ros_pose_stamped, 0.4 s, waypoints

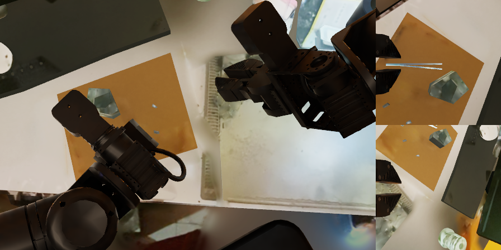R 396 -169 104, 54 20 -82, 35 -94 0, 17. L 384 45 15, 25 8 -97, 34 -94 1, 19. Camera 174 23 750, 27 -14 -95, -46 -89 0
right_pose: {position: {x: 0.3963, y: -0.1688, z: 0.1038}, orientation: {x: -0.938, y: -0.167, z: -0.298, w: 0.052}}
right_gripper: {position: 0.0173}
left_pose: {position: {x: 0.3836, y: 0.0454, z: 0.0148}, orientation: {x: -0.976, y: -0.173, z: -0.130, w: 0.016}}
left_gripper: {position: 0.0187}

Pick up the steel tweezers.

right_pose: {position: {x: 0.3963, y: -0.1688, z: 0.1036}, orientation: {x: -0.938, y: -0.167, z: -0.298, w: 0.052}}
right_gripper: {position: 0.0159}
left_pose: {position: {x: 0.3817, y: 0.0444, z: 0.0295}, orientation: {x: -0.976, y: -0.171, z: -0.131, w: 0.016}}
left_gripper: {position: 0.0204}
